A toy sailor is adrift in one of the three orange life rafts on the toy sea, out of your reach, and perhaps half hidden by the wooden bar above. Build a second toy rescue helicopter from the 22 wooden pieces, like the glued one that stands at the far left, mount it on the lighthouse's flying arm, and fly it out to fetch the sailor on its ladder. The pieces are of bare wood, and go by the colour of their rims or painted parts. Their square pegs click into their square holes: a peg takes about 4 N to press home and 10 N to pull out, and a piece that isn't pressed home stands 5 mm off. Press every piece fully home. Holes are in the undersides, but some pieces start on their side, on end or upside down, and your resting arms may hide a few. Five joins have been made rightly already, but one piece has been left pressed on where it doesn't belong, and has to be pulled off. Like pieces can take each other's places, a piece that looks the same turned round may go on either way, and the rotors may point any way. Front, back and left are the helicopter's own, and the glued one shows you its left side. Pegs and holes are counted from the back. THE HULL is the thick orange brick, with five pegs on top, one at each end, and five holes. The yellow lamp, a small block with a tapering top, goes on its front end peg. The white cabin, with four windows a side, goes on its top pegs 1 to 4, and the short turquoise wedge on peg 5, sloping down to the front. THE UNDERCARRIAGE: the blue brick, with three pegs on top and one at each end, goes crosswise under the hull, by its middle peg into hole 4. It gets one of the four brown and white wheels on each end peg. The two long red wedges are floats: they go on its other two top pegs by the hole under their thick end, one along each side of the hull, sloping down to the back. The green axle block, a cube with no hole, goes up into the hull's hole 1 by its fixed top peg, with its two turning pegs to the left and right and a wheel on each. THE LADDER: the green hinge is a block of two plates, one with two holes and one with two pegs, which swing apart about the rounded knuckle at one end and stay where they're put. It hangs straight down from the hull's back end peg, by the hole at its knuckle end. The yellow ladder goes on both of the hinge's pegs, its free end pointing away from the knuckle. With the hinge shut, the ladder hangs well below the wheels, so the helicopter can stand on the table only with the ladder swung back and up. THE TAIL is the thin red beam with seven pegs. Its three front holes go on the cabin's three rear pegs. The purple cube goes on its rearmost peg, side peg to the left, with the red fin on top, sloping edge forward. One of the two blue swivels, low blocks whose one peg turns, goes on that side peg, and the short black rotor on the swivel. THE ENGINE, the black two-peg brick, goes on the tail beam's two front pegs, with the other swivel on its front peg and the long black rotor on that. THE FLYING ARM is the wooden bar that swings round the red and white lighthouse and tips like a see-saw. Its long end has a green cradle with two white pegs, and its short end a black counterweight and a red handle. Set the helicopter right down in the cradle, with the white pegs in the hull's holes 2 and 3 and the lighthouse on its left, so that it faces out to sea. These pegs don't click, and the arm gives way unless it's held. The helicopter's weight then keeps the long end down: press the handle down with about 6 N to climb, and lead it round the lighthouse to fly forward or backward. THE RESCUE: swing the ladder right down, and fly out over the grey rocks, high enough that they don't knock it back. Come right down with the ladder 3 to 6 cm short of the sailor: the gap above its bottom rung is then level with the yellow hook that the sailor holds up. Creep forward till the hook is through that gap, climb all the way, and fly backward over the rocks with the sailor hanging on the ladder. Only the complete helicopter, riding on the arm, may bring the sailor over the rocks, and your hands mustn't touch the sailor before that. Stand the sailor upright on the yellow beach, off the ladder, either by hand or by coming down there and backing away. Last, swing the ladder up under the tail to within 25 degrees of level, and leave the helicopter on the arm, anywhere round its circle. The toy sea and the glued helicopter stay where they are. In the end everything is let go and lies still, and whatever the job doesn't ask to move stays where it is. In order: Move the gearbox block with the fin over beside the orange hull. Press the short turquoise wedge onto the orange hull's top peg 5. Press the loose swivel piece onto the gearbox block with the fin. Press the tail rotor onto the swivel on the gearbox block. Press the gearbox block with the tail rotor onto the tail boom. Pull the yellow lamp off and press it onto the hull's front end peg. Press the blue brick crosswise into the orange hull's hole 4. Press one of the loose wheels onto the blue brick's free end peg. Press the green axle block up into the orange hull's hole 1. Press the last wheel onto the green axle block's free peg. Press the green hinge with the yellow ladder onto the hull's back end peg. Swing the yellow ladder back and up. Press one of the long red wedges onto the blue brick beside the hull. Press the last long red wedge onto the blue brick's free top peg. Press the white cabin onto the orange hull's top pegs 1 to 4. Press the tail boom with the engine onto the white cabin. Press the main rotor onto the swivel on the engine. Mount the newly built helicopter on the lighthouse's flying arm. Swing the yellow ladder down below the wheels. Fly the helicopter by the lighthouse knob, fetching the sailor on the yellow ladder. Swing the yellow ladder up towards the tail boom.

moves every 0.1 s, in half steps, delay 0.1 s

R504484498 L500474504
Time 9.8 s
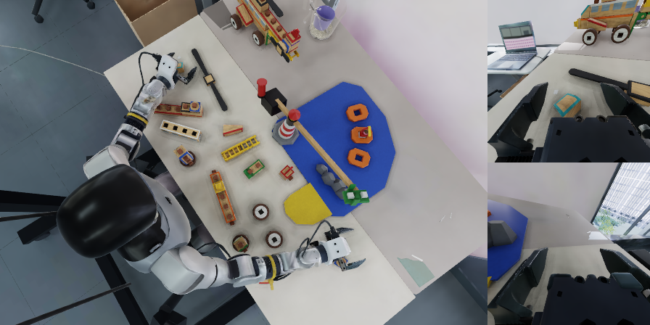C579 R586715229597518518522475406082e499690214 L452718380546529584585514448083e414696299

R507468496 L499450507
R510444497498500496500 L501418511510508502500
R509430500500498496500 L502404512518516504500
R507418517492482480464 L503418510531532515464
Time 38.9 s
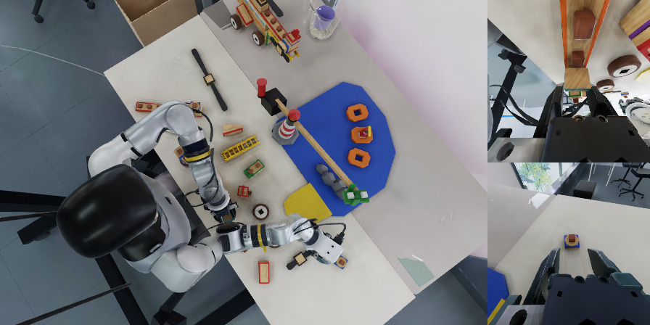C579 R568717219567550446438499422042e492695234 L490714246520585451594497534031e465650303

L493528508505498506490
L490522507506500503490
L493518508509500500490
L495514507502500499490
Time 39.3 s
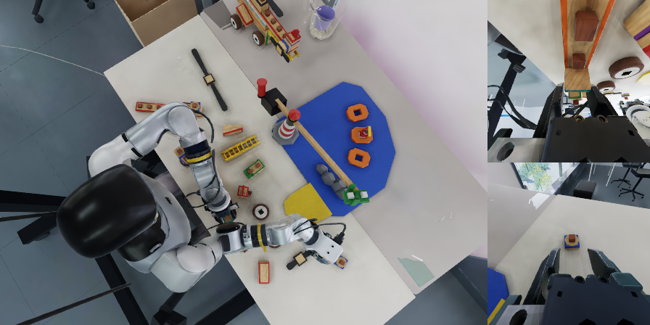C579 R568717219567550446438499422042e492695234 L490715246520585451594498534031e466651303

L494512505496500500490
L494514505499500507490
L494514505508500511490
L495514507511498508490e510490484
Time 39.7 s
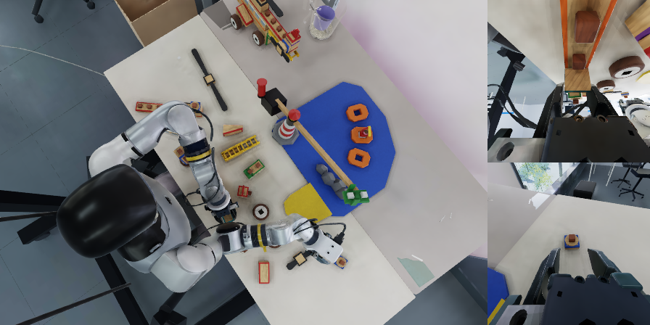C579 R568717219567550446438499422042e492695234 L490715245519584449594499533031e465651304

L491516509508498503490
L497508506504498498490
L501500502500498496490
L500496500
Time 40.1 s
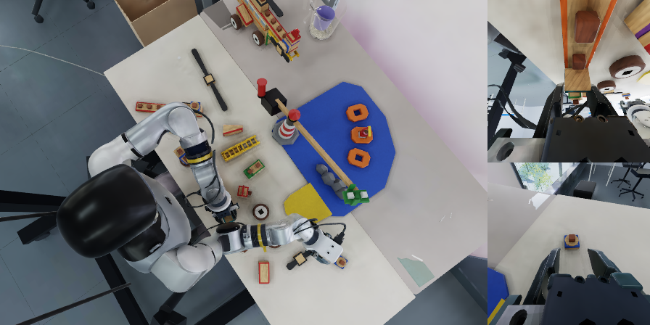C579 R568717219567550446438499422042e492695234 L490715245520584450594498534031e466650302

L500494500
L501496502
L502496504
L502496504
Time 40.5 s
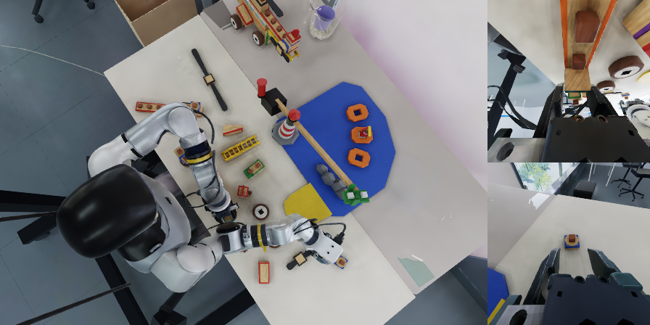C579 R568717219567550446438499422042e492695234 L490715246520585451594497534031e466650302

L501496502
L501496502
L501496502
hold
hold
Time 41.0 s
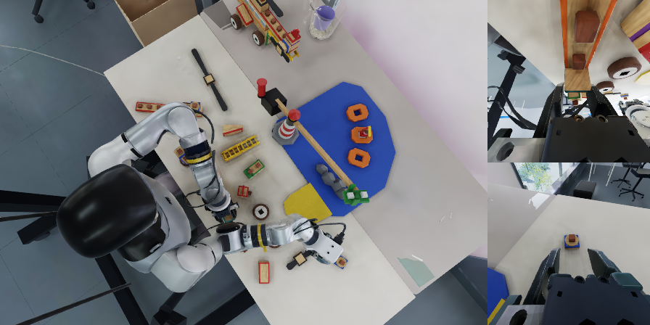C579 R568717219567550446438499422042e492695234 L490715246520585452594497535031e466650302

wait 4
L502504499
L502506499
L502506499499500498514
L501506502500500500514
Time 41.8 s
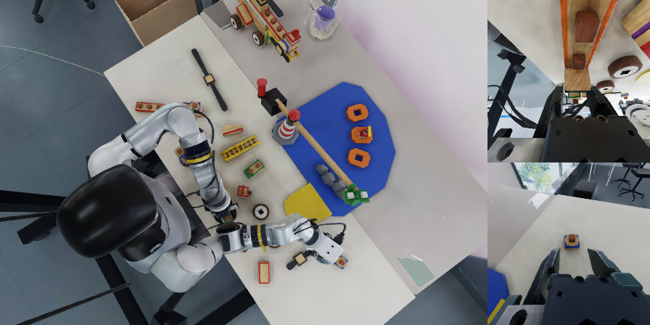C579 R568717219567550446438499422042e492695234 L490715246520585451594498535032e466650302

L499506503500500500512
L499506503
L500506504
L499504503
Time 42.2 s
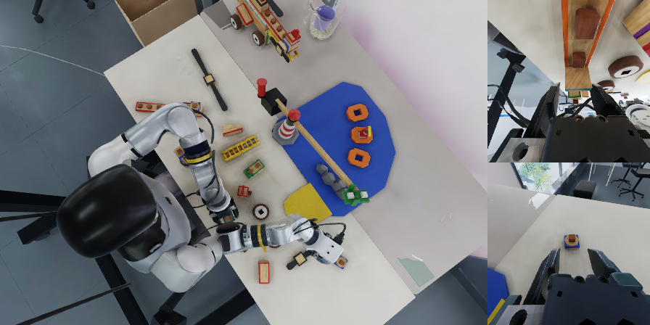C579 R568717219567550446438499422042e492695234 L490715246521585451594497535044e466650302

hold
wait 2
L499496503
L497490506
L493478513
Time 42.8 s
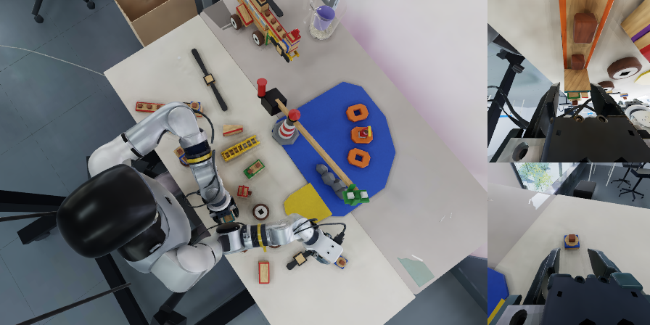C579 R568717219567550446438499422042e492695234 L490715246521585451593497535044e466649303

L488466515
L484454522
L481448524
L486452525503490505500
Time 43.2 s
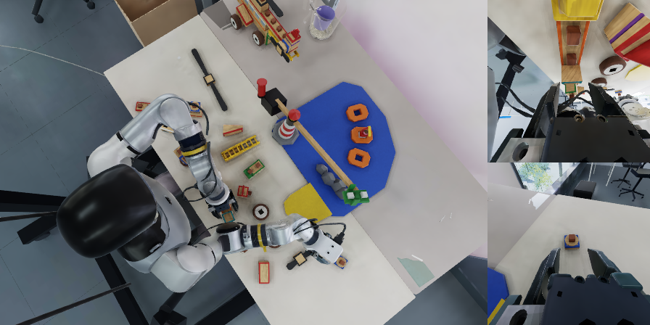C579 R568717219567550446438499422042e492695234 L490708252523585452593495536044e462644306

L492458524507480510500
L503470523512464519500
L511476526513452525500
L518480529516440530500
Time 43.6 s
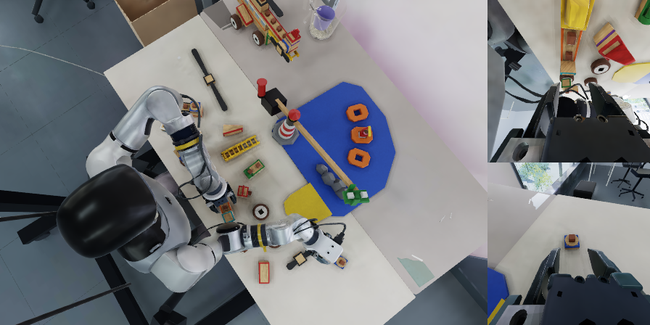C579 R568717219567550446438499422042e492695234 L490702256523589462586499551044e460636305

L521480532517434532500
L522480534518432534500
L523482535519430535500
L521482536518432534500
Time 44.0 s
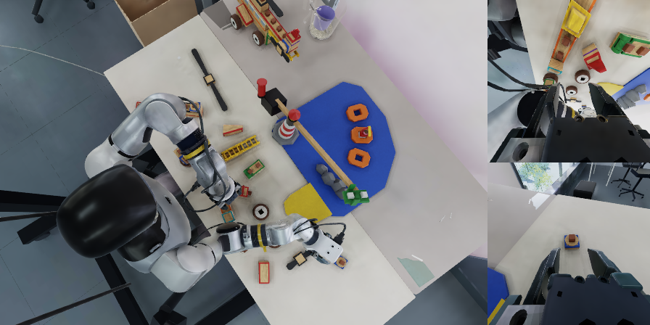C579 R568717219567550446438499422042e492695234 L495699261518597481561504579044e463631297

L521480532517434532500
L518482529514442527500
L518482526512448523500
L516494526509456518500
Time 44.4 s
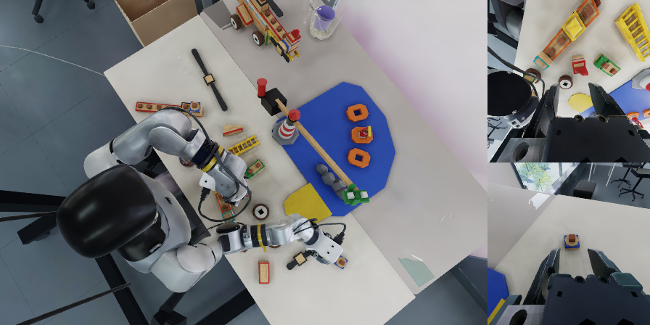C579 R568717219567550446438499422042e492695234 L498697266505600496531502595044e467630287

L514504522508462516500
L511522517505474509500
L507538510502486504500
L507528510502494499500
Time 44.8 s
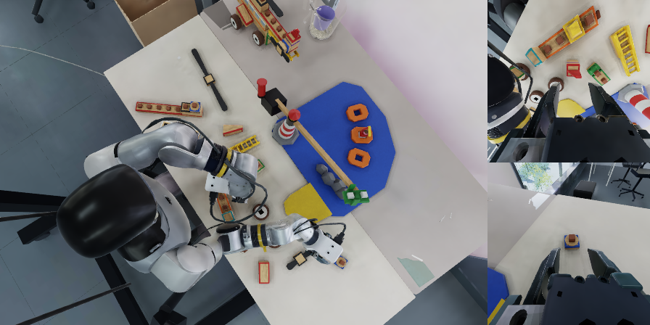C579 R568717219567550446438499422042e492695234 L499701268498600499516501599044e469633283

L506512508e503510510
L503500510e500504509
L505496506
L505496506
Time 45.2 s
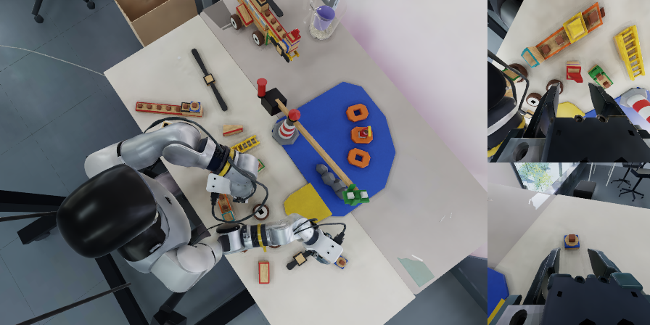C579 R568717219567550446438499422042e492695234 L500703268498600500515501599044e470635284

L503498505
L503498505
L502498504
L502500504
hold
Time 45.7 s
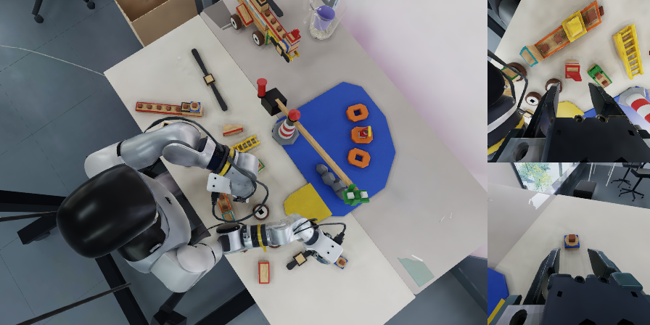C579 R568717219567550446438499422042e492695234 L500703269499600500515500599044e470635284

hold
hold
R504506498498492501500 L495506498
R507510496497486499500 L492512497499502498500
R514514488497488499500 L491528496
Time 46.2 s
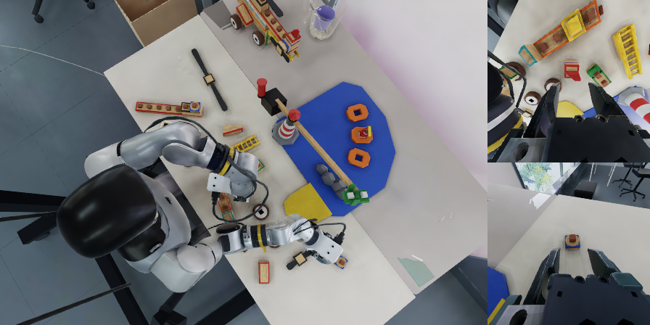C579 R568718219569550448441498420042e492695233 L500703269499600500514500599044e470636284

R519516485499494498500 L495538496
R525520482 L499544494
R525522482 L498546496
R525522482 L499546498
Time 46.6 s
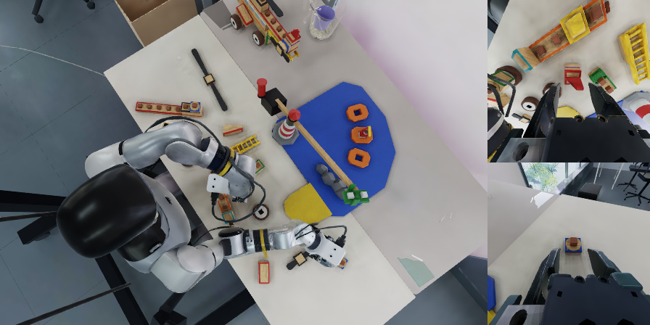C579 R572720216571549450443498418042e494695231 L499710269499600500515500599044e471639285

R522522482 L499546498
R515514485 L499530498
R511512487 L504524498
R511510487 L504524498
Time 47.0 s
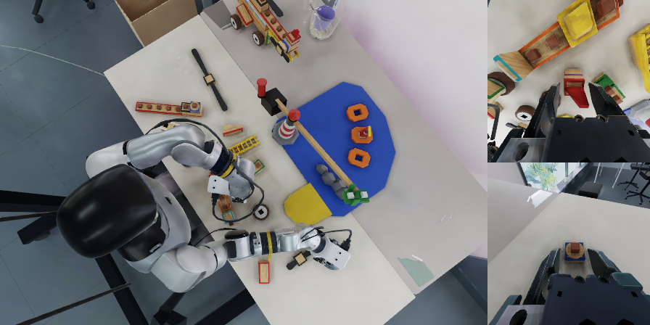C579 R575723215571550450443498418042e498692229 L499716269499600500515500599044e472643285

R513510486 L501526497
R511508487 L502520499
R506504490 L501518497
R503502494 L501518497
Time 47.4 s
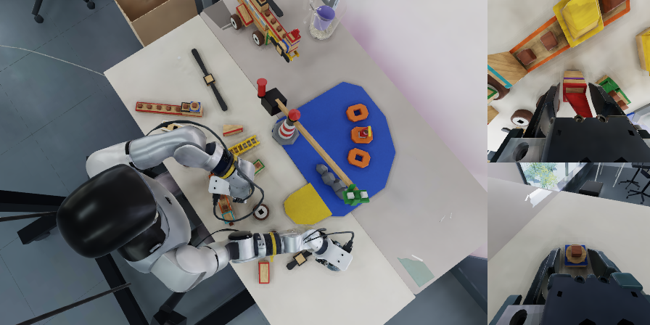C579 R577725213571550450443499418042e499691229 L499720269500600500515500599044e472646285

R502498495 L501518497
R502498495 L501518497
R502496495 L498512496
R502496495 L498506496
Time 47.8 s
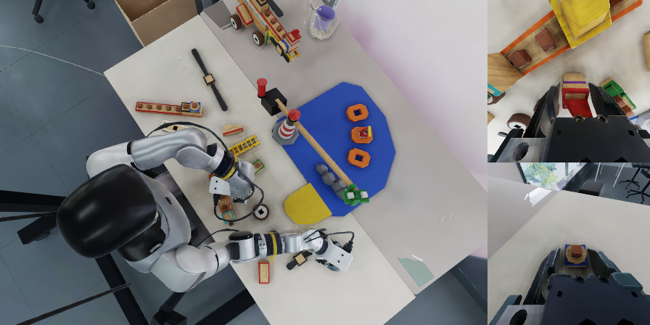C579 R577725213571550450443499418042e500690229 L499723269500600500515500599044e473648285

R502496495 L498502496
R501498497 L496502497
L496502497
L498502496
L498502496
